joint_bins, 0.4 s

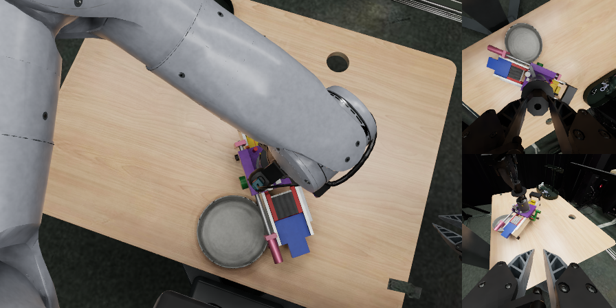R joints -16 1 -29 -104 48 -13 34, 302 -250 202, 31 70 -64, 92 -40 1, 14. L joints -12 -78 36 -110 18 -19 -60, 319 15 213, 15 11 -98, 48 86 17, 32. Camera 93 23 937, 27 9 -96, 33 -95 0

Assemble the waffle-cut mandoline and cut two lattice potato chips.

128 128 128 128 128 128 128 46 131 127 130 131 131 129 130 0
